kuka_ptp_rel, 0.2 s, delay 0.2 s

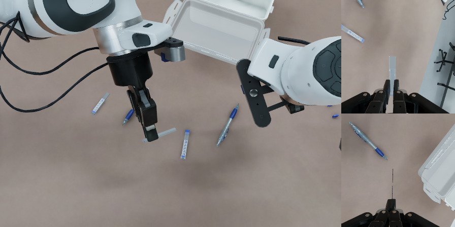R joints 34 -9 9 -152 -46 152 -25, 377 -241 162, 47 -8 -88, 85 33 42, 1. L joints -6 31 -46 -112 -22 116 28, 257 30 167, -65 -25 -72, -65 -31 70, 10. Camera 0 -3 799, 43 -1 -90, 0 -100 1

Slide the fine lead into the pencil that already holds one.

R: PTP_REL {A1 0.07, A2 -0.13, A3 -0.05, A4 -0.20, A5 -0.36, A6 0.31, A7 0.46}
R: GRIP(0.3)
L: PTP_REL {A1 -0.56, A2 -3.41, A3 1.69, A4 -3.85, A5 2.44, A6 5.11, A7 -5.11}
L: GRIP(8.2)
